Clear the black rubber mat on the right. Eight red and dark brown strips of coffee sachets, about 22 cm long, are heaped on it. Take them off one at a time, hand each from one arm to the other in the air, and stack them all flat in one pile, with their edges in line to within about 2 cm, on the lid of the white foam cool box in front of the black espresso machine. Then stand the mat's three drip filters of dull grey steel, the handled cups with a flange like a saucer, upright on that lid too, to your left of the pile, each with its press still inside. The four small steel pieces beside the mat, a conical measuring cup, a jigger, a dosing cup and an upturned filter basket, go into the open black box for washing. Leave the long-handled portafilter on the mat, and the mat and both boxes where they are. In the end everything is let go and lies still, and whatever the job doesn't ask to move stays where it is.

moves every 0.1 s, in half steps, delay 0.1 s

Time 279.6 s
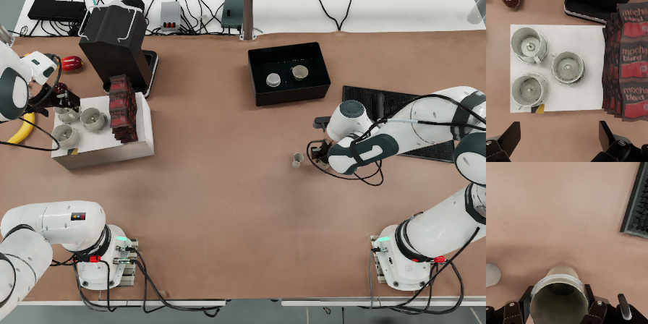C567 R569786376500600500599500511062e615631318 L350712382497598517598500517090e368639252

R502434496
R504406494
R504384492
R504402488
R504428484
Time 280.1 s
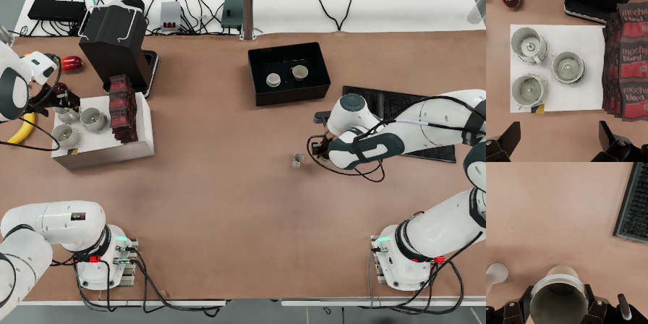C567 R569778378502600500599498511062e618629313 L350712382497598517598500517090e368639252

R502458480
R502478476
R502488474494500504490
R502488474494500504490
R502486480
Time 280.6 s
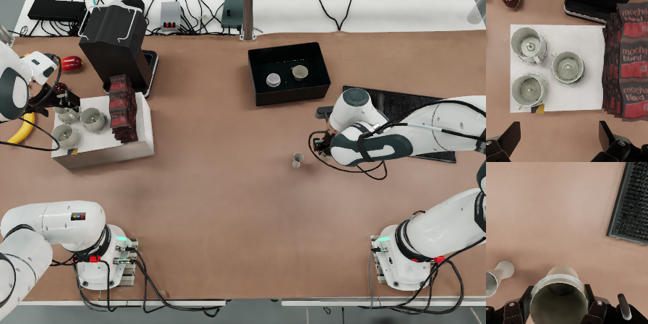C567 R569773378502600501599498511062e621628307 L350712382497598517598500517090e368639252

R502484486
R500486492
R500492496
R498498498
hold
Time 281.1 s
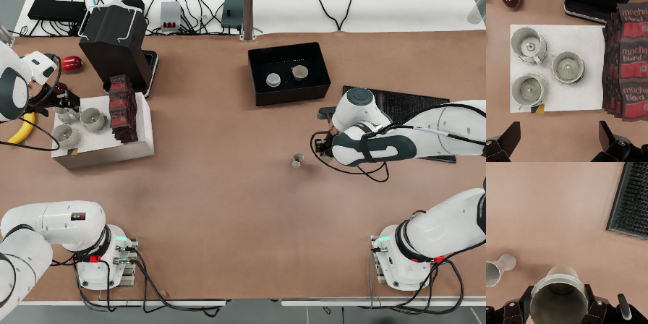C567 R569770376500600500599500511062e623628304 L350712382497598517598500517090e368639252

R498504502
R498504502
R498504504
R498504504
R498504504
R498504504
R498504504
R498504504
R496476508
R496448512
R488430532
R483416550
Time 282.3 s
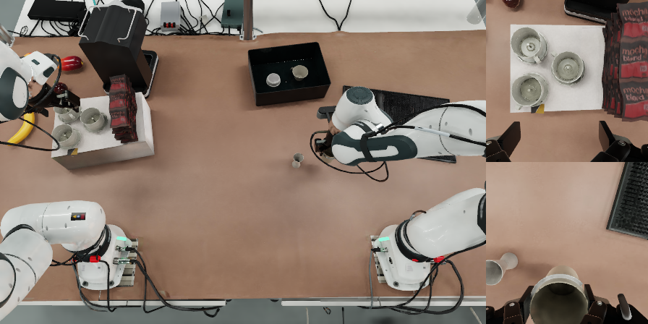C567 R569768376500600499599500511062e623628303 L350712382497598517598500517090e368639252

R477428568
R475446582
R475468590502498498490
R475486600
R475500606498496496490
